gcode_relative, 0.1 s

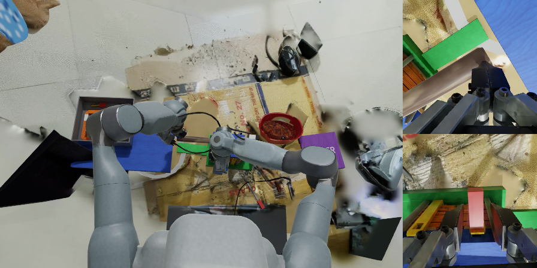R 415 -47 131, 1 0 -100, 5 100 0, 31. L 517 143 168, 2 -1 -100, 54 84 0, 0. Camera 71 31 1518, 33 1 -95, 6 -100 1

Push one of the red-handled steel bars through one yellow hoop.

T1 G91 G1 X-4.7 Y-0.8 Z11.6 A0.0 B0.0 C0.0 S32.2
